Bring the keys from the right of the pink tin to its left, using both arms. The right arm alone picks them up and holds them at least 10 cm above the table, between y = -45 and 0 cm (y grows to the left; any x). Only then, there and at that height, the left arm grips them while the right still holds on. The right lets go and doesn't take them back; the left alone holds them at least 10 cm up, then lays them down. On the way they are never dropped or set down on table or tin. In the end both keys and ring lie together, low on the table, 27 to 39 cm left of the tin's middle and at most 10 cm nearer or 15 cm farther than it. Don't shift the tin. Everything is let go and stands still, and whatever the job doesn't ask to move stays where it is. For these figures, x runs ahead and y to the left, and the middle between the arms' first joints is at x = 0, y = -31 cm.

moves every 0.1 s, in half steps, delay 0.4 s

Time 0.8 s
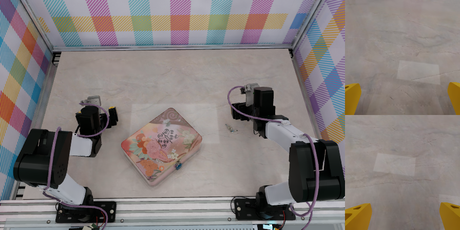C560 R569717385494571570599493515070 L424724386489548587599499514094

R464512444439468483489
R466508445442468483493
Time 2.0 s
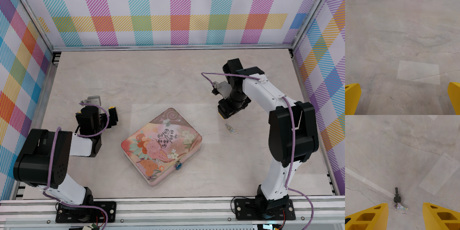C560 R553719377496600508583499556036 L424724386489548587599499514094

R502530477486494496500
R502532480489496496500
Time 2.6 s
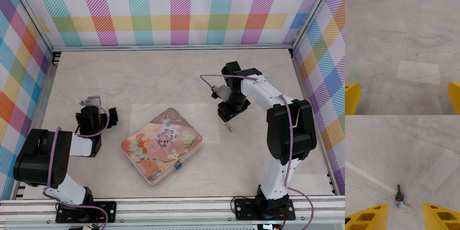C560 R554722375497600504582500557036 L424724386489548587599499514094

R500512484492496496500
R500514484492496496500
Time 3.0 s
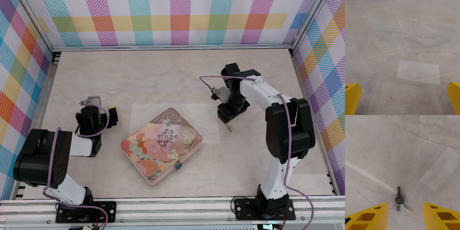C560 R554723375498600503582500558036 L424724386489548587599499514094

R502514483492496496500
R502514483492496496500
R500512484492496496500
R500510487493496498500
R501510489493496498500
R501508489493496498500
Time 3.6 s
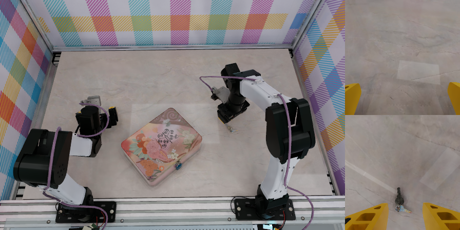C560 R554724375498600503582500558036 L424724386489548587599499514094

R501508489493498498500
R500508490493498498500
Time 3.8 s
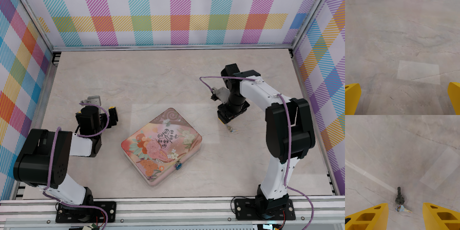C560 R554724375498600503582500558036 L424724386489548587599499514094

R500508490495498497500
R500508490495498497500
R500508490495498497500
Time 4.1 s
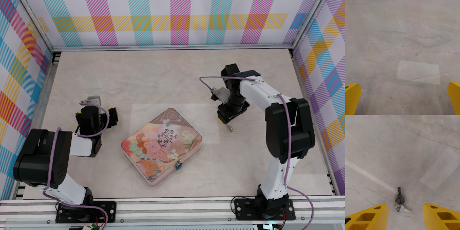C560 R554724375498600502581501558036 L424724386489548587599499514094

R500508490495498497500
R501506492495498497500
R501508492495498497500
R501508492495498497500
R501508492495498497500
R501506492495498497500
R501506492495498497500
R501506492
R501504492
R501502492
R498518491496500498500
R495532491499500498500
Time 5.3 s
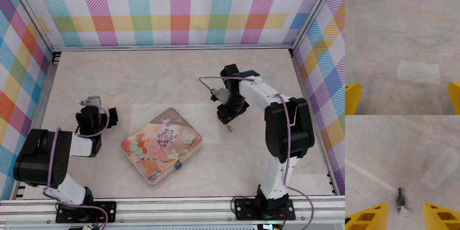C560 R553725374498600502581501558036 L424724386489548587599499514094

R495532491
R495534494
R496528498
R497524500
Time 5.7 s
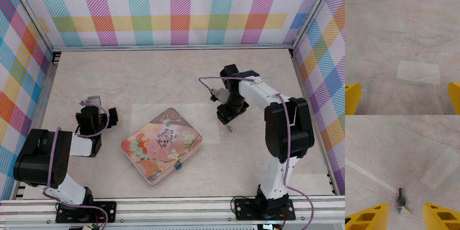C560 R553725374498600502581501559036 L424724386489548587599499514094

R499522496497502497495
R501522494495502497495
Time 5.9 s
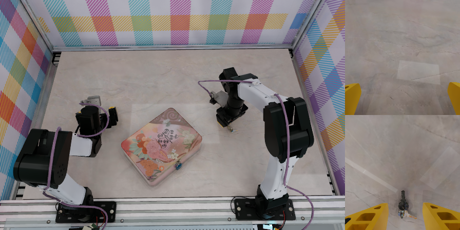C560 R553728373498600501581501559036 L424724386489548587599499514094

R501522492495502497494
R502520490492502496500
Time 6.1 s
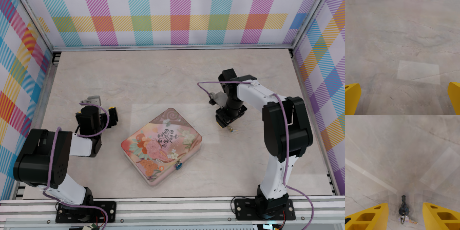C560 R553730373498600502580501559036 L424724386489548587599499514094

R504520489492502496494
R504520489492502496494
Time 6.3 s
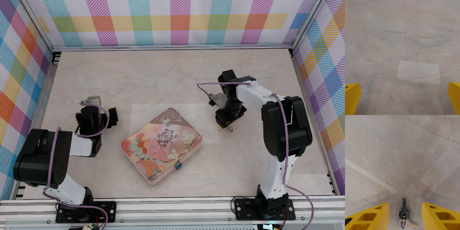C560 R552731373498600501580501560033 L424724386489548587599499514094

R502514490495502497494
R502512490493502498494
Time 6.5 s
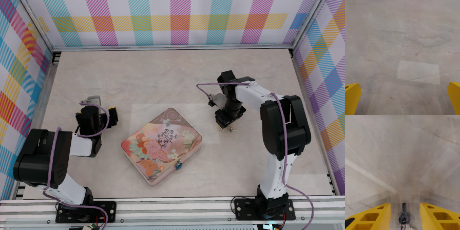C560 R552732373498600501580501560030 L424724386489548587599499514094

R501512489493502498494
R501512489493502498494
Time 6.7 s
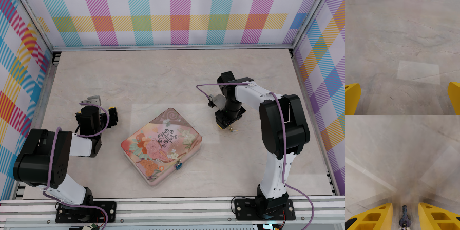C560 R552734373499600500580501560026 L424724386489548587599499514094

R501512489493502498494
R501512489493502498494
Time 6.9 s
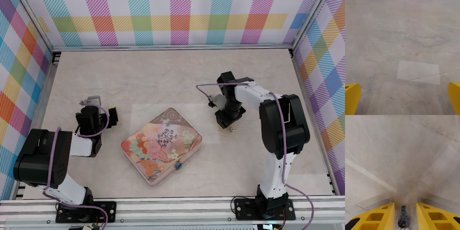C560 R553734373499600500580501560022 L424724386489548587599499514094

R501512489493502498494
R501512489493502498495
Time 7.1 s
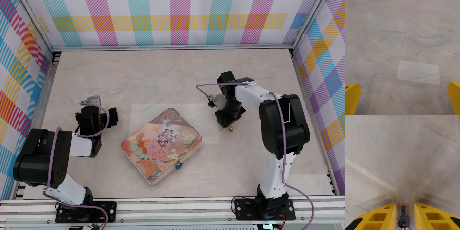C560 R553734373499600500580501560018 L424724386489548587599499514094

R501512489493502498495
R501510489493502498495
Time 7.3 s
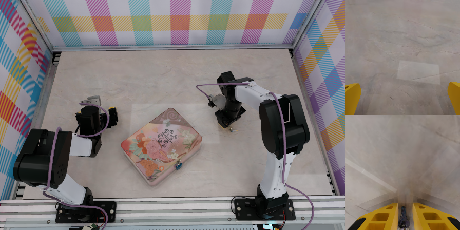C560 R553734373499600500580501560014 L424724386489548587599499514094

R503510487493502498495
R503510487493502498500
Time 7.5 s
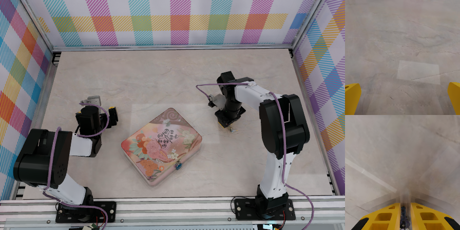C560 R553734373499600500580501560009 L424724386489548587599499514094

R503510487493502498500
R503510487493500498500
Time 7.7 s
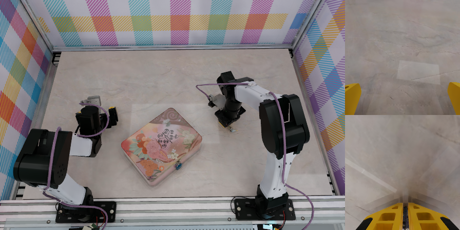C560 R553734374499600500580501560005 L424724386489548587599499514094

R503510487493500498507
R503510487493500498500
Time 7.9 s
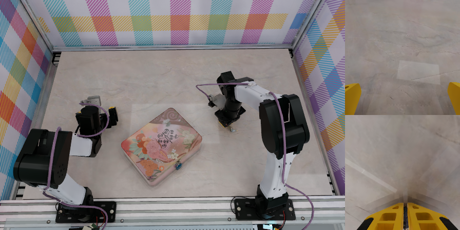C560 R553734374499600500581501559004 L424724386489548587599499514094

R503510487493500498500
R503510487493500498500
R503510487493500498500
R503510487493500498500
R503510487493500498500
R503510487493500498500
R498476501498506501500 L496470501500500500495
R493440514503512503500 L490440500500500500495
R484408531506526508500 L492400499504506499491
R477382545512538511500 L492368506512514498493
R472380544513548515500 L507374499513526497491
R471390531508552519500 L525398487510538497495
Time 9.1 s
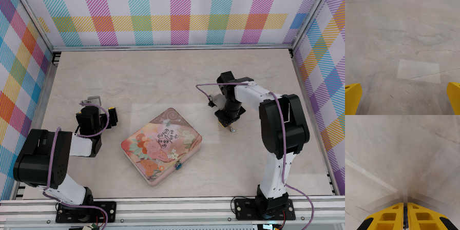C560 R552733374499600500581501558004 L424724385489549586599499514091

R469398523505554522500 L555430476510548497493
R468402524503554523500 L572438472513554497495
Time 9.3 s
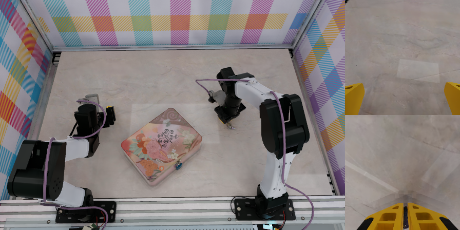C560 R551728377498600502584500554004 L423717385490548587599498513085

R475426513502540519500 L560452482513540497500
R473432512501540520500 L567462478515540496494
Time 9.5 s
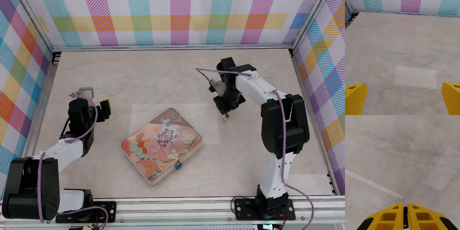C560 R549721382496600507590501544004 L423706385495543590600496508079

R469436510499542521500 L579474474515544496494
R472442510500534518500 L565480478513536497500
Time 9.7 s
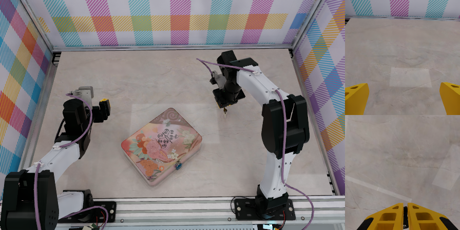C560 R547714385493599511594504533004 L426702383505541591600495497075

R469436515501536520500 L576470479520540496495
R466434515501540523500 L583460481526542494495
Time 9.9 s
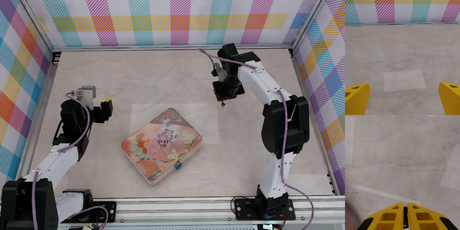C560 R545709388490599514597507523004 L430698382514537592599494487073

R472444510500532518500 L569458487525534495500
R466438510499536521500 L574456486529538494495
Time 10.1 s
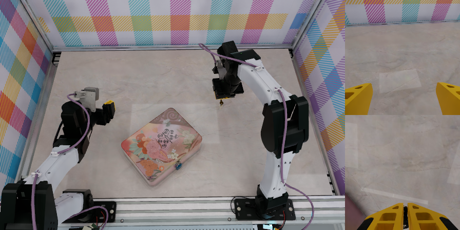C560 R544707389487598514599511513004 L435699380523538590597492479068

R464434509499540524500 L581456488531540493495
R468444508499532521500 L568464488526534494500
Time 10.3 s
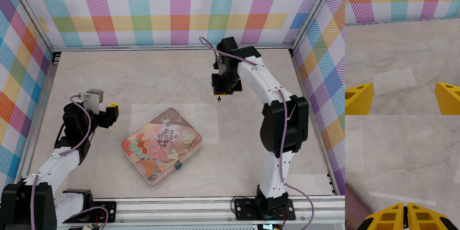C560 R542703391485598516599514505004 L439700379531536588595491471065

R464440506498534523500 L575470490526538494494
R461438506496538527500 L581470488528540493494
